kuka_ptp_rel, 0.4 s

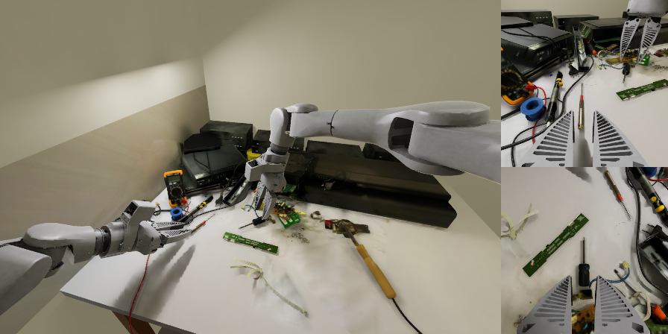R joints 14 -20 -97 -65 15 -15 75, 412 -10 58, -9 19 -98, 89 46 0, 43. L joints 99 41 -21 -125 -24 40 -39, 335 249 51, 63 -50 -59, -62 -79 1, 33. Base. Camera -115 28 586, 84 0 -54, 0 -100 0

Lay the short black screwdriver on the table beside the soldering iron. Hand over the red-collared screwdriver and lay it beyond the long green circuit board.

R: PTP_REL {A1 0.87, A2 3.05, A3 -6.04, A4 2.10, A5 4.73, A6 0.38, A7 -4.73}
R: GRIP(39.0)
L: PTP_REL {A1 -3.43, A2 0.06, A3 5.35, A4 4.49, A5 1.83, A6 -2.72, A7 1.16}
L: GRIP(29.5)
